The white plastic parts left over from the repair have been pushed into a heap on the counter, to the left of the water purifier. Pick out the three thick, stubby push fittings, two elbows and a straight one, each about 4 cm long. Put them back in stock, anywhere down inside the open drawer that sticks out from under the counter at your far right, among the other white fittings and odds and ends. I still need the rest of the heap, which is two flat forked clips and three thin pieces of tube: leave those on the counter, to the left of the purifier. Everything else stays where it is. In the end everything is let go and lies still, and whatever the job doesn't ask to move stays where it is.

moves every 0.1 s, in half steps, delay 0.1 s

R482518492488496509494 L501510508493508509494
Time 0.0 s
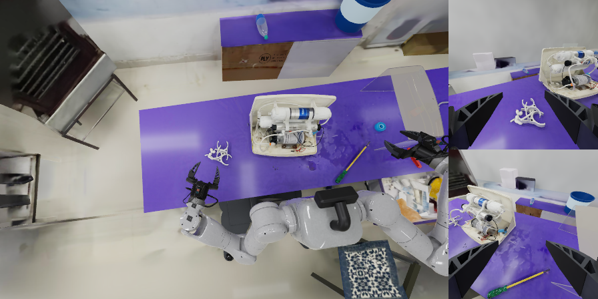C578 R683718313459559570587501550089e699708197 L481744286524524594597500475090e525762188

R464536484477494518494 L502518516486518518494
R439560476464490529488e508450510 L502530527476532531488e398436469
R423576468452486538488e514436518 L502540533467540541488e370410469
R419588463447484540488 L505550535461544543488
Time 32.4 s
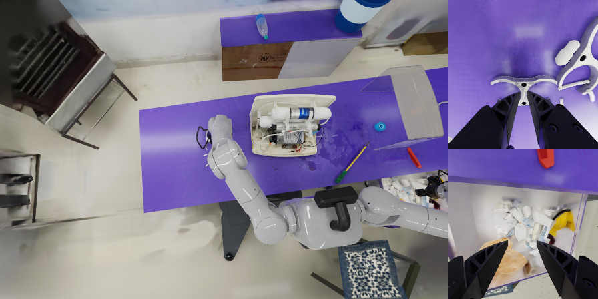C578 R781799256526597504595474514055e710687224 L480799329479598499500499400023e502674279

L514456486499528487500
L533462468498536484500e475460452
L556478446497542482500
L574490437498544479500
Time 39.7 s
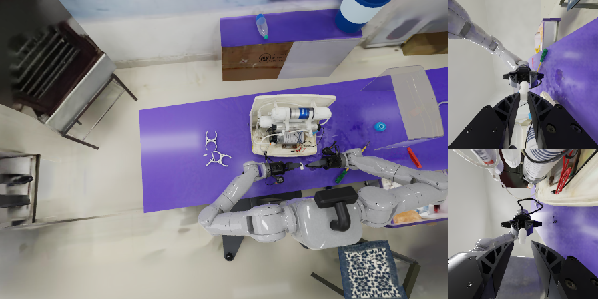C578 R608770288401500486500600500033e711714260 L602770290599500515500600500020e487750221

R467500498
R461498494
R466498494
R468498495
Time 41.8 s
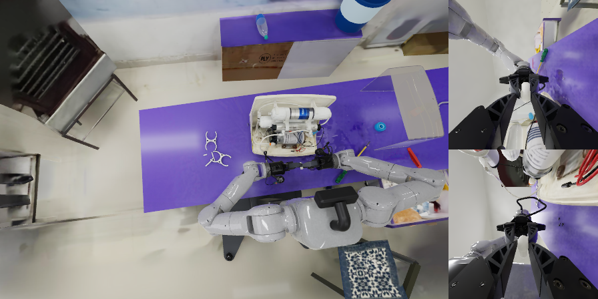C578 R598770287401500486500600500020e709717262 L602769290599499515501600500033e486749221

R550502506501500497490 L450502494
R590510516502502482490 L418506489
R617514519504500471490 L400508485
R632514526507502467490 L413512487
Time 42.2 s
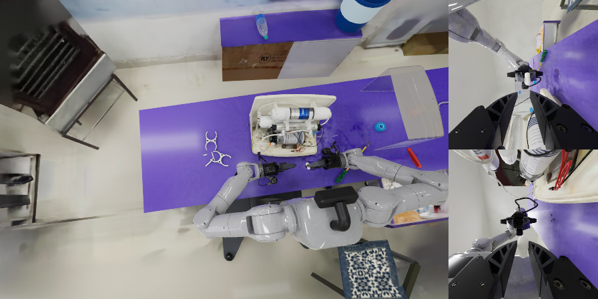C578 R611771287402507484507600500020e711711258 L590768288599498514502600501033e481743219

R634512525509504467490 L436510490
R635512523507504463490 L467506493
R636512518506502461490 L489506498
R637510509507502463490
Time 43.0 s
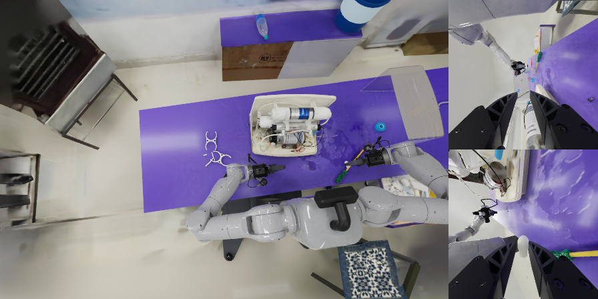C578 R662777290417554486554584508020e713691240 L580770287599500514500600500033e476734218

R634506474505502468490
R632506470505502468490e487456490
R633504466505502468490e486458492
R633504457502502467490
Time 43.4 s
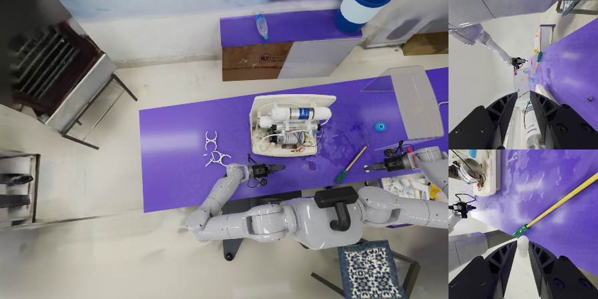C578 R693779283434574490573567512020e710682235 L580770287599500515500600500033e476733218

R629504456505502468490
R627506453505502468490
R629506452504502466490 Le494490507
R629504452504502466490 Le494490507
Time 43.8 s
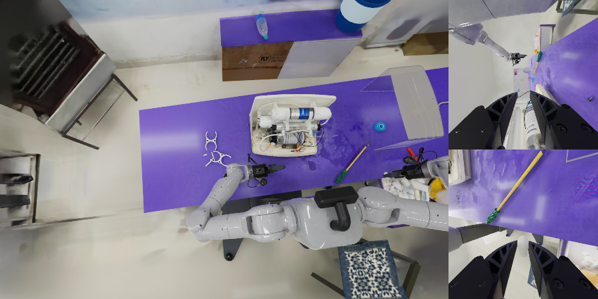C578 R719780274453588493587547514020e708677233 L580770287599499515500600500033e476733218

R630504454504502466490
R630504454504502466490
R629504452504502466490
R627510453506504466490
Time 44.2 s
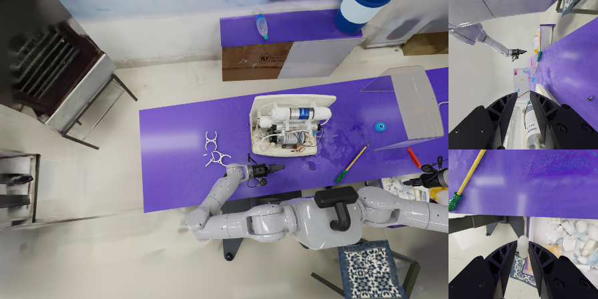C578 R746782265476597496596524515020e708677231 L580770287599500515500600500033e475732219

R626518453506502466490
R597558462504502462490
R573592472505502457490
R523618487505500468490
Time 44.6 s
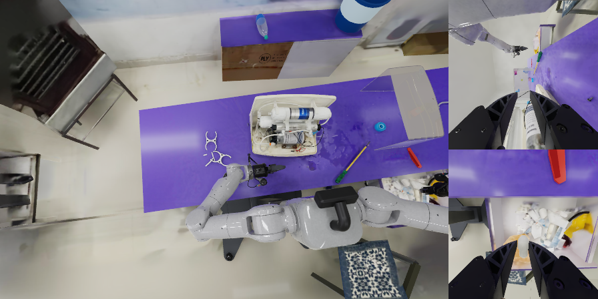C578 R769787257502600500599498514020e709679229 L580770287599500515500600500033e475732219

R499626496503500475490
R486624501502498489490
R487618499e520574540
R499612496e515580556
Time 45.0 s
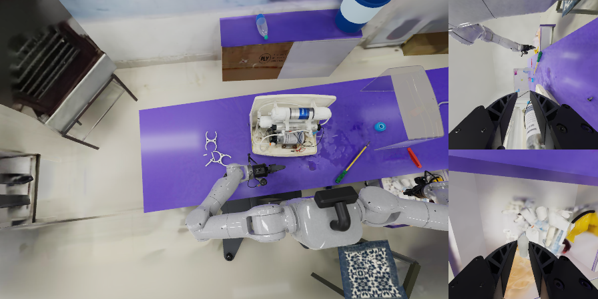C578 R772814256521598504597479514020e712691233 L580770287599500515500600500033e475732219

R500608500 Le496492506
R499588498 Le496490506
R503568497
R505550496
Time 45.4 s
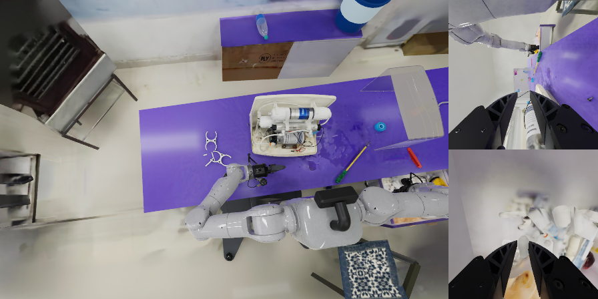C578 R772834257520598505597479513020e713706247 L580770287599500515500600500033e475731220

R503538492496496500490
R502520493
R502506493
hold
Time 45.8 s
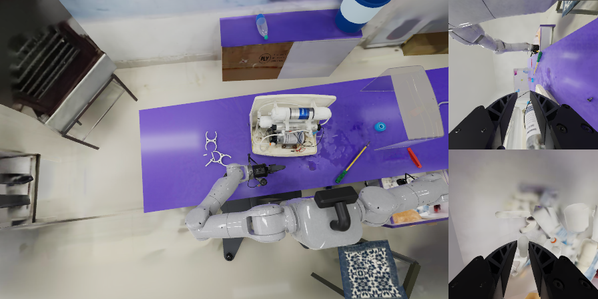C578 R772841256520598503597479514020e711714257 L580770287599500515500600500033e475731220

hold
hold
R503500501500500500514
R503500501500500500513
R500500500500500500510
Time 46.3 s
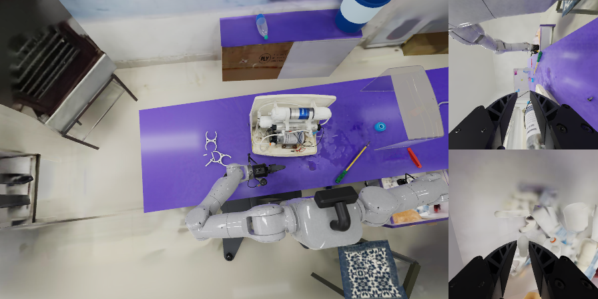C578 R772841256520598503597479514021e711714257 L580770287599500515500600500033e475731220

hold
hold
hold
R500480500
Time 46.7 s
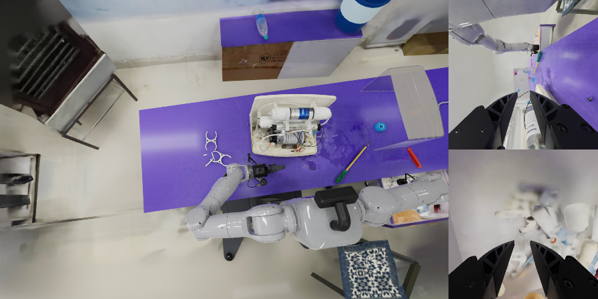C578 R772841256520598503597479514031e711713256 L580770287599500515500600500033e475731220

R500462500
R502434506
R499414509
R501394514509506501500
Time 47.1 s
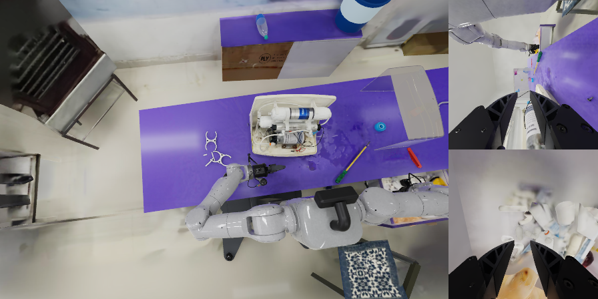C578 R772833254521598500596480517031e714706246 L580770287599500515500600500033e475731220

R501384514506502500500
R502384510
R500390506
R500418506
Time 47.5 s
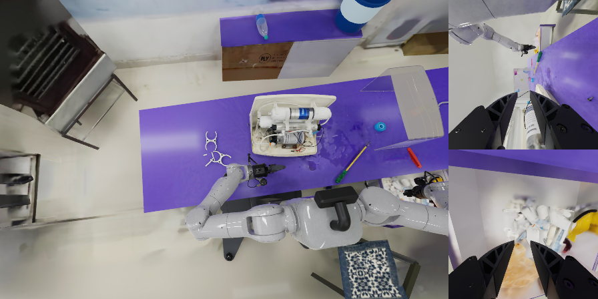C578 R772809255520598503597479515031e711690226 L580770287599500515500600500033e475731220

R501442504
R499474503
R502492499
hold
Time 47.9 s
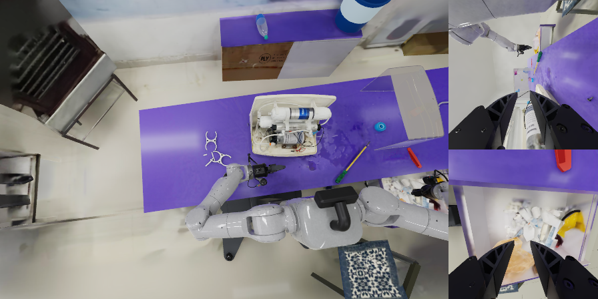C578 R772799256521598504597479514031e708684222 L580770287599500515500600500033e475731220

hold
hold
hold
hold
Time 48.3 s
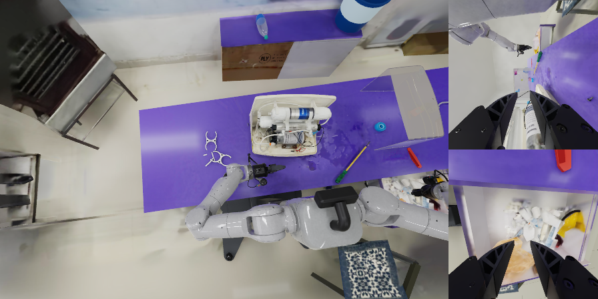C578 R772799256521598504597479514031e708684222 L580770287599500515500600500033e475731220

hold
hold
hold
hold
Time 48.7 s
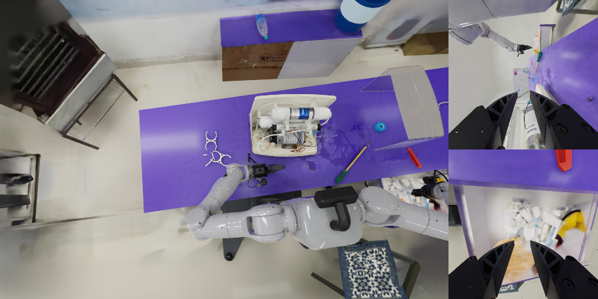C578 R772799256521598503597479515031e708684222 L580770287599500515500600500033e475731220

hold
hold
hold
hold
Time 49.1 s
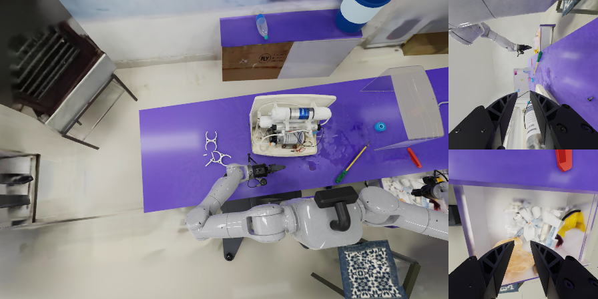C578 R772799256521598503597479515031e708684222 L580770287599500515500600500033e475731220

done
